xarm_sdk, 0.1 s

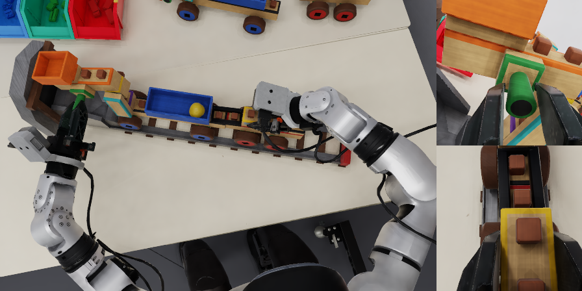R 354 -47 102, 23 67 -71, 94 -33 -1, 31. L 402 272 180, 95 -30 -3, -23 -79 57, 20. Camera 138 62 822, 23 -4 -97, -17 -98 0
right.set_servo_cartesian([353.5, -47.0, 102.0, -179.3, -44.9, 70.0])
right.set_gripper_position(325)
left.set_servo_cartesian([402.5, 271.8, 180.3, 92.9, -55.2, 69.9])
left.set_gripper_position(209)

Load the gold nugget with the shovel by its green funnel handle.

right.set_servo_cartesian([353.5, -43.4, 101.7, -179.6, -45.4, 70.1])
right.set_gripper_position(0)
left.set_servo_cartesian([405.7, 268.3, 173.0, 90.6, -44.1, 69.7])
left.set_gripper_position(201)
